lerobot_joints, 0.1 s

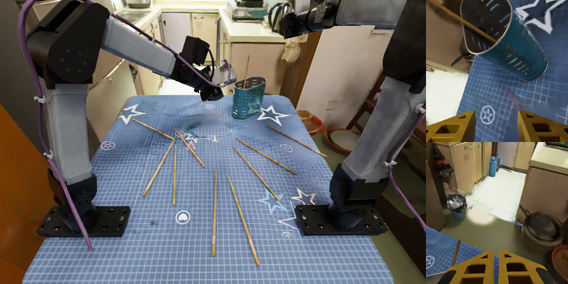R joints 3 96 87 -9 -17 -12, 518 -239 340, 89 34 -29, 38 -92 10, 0. L joints -37 110 75 1 5 48, 430 -25 155, 62 -56 -55, -76 -26 -59, 29. Camera -237 4 478, 76 -1 -66, -1 -100 0
{"right_j1.pos": 2.5, "right_j2.pos": 96.1, "right_j3.pos": 86.9, "right_j4.pos": -8.8, "right_j5.pos": -17.4, "right_j6.pos": -11.5, "right_grip.pos": 0, "left_j1.pos": -36.6, "left_j2.pos": 110.0, "left_j3.pos": 75.4, "left_j4.pos": 1.1, "left_j5.pos": 4.6, "left_j6.pos": 48.0, "left_grip.pos": 32}

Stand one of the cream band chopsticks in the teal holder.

{"right_j1.pos": 4.7, "right_j2.pos": 100.6, "right_j3.pos": 90.1, "right_j4.pos": 4.0, "right_j5.pos": -13.2, "right_j6.pos": -3.8, "right_grip.pos": 0, "left_j1.pos": -34.3, "left_j2.pos": 104.5, "left_j3.pos": 74.3, "left_j4.pos": -13.2, "left_j5.pos": 5.6, "left_j6.pos": 57.8, "left_grip.pos": 32}
